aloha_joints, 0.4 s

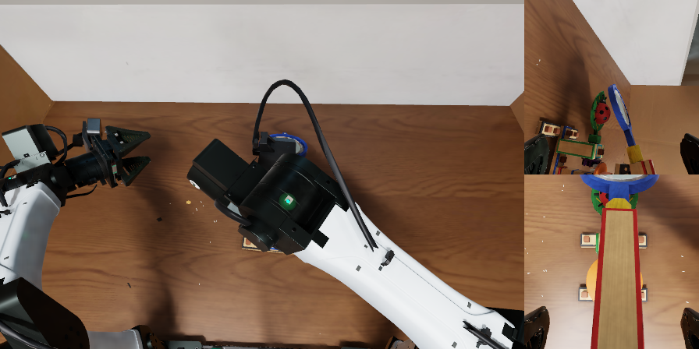R joints 57 101 116 -88 27 56, 267 1 297, 52 -4 -85, -8 -100 0, 79. L joints 26 90 69 -29 67 -35, 394 279 255, 65 -69 -32, 12 -32 94, 79. Camera 54 4 754, 49 3 -87, 3 -100 -2
[0.456, 1.572, 1.208, -0.505, 1.163, -0.617, 0.88, 0.987, 1.758, 2.017, -1.529, 0.467, 0.980, 0.88]

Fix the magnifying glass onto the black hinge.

[0.456, 1.572, 1.208, -0.505, 1.163, -0.617, 0.88, 1.026, 1.752, 2.081, -1.520, 0.620, 0.957, 0.89]
